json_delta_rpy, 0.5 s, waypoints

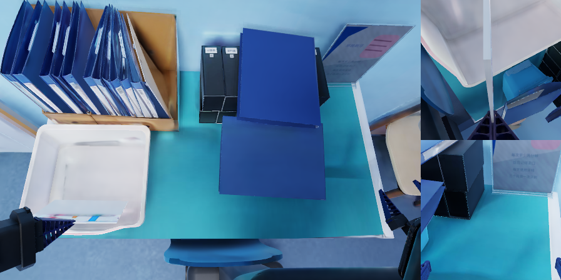R 239 -324 216, 93 23 -28, 24 -97 -1, 103. L 157 486 203, 36 -60 -71, 88 -1 47, 2. Camera 135 216 844, 34 -8 -94, -1 -100 8

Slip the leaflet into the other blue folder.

{"left": {"position": {"x": 15.3, "y": -29.4, "z": 26.3}, "rotation": {"roll": -1.2, "pitch": -3.5, "yaw": -1.3}, "grip": 0.00}}
